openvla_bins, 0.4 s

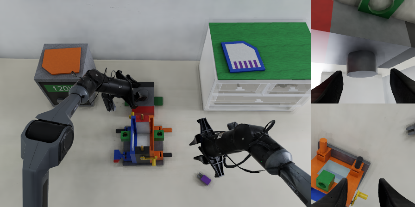R 124 142 757, -42 30 86, 27 94 -20, 35. L -60 -44 945, 64 11 76, -40 -79 46, 55. Camera 865, 0 -51 -86

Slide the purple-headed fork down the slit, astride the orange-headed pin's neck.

130 142 136 160 134 80 91 128 128 128 128 128 128 142
